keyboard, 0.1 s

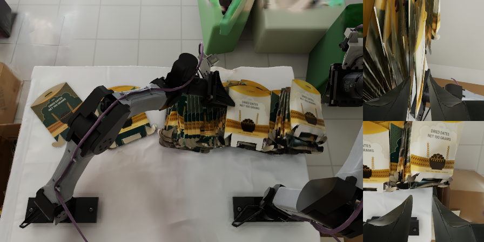R 399 652 302, -1 88 47, 100 1 1, 27. L 166 803 353, 96 27 -4, 26 -95 -15, 24. Camera 898, 2 94 34, 100 -2 0

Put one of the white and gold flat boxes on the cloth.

R> x1 L> x1
